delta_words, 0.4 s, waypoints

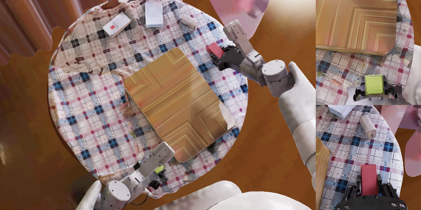R 184 1237 516, -48 67 56, 76 0 65, 31. L -4 1231 167, 42 81 41, 71 0 -70, 31. Camera 1264, 0 96 27, 100 0 0

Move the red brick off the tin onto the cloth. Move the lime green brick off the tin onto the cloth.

R down 6 away 1 tipaway 0 open 18 L right 1 down 6 away 1 tipaway 0 open 19
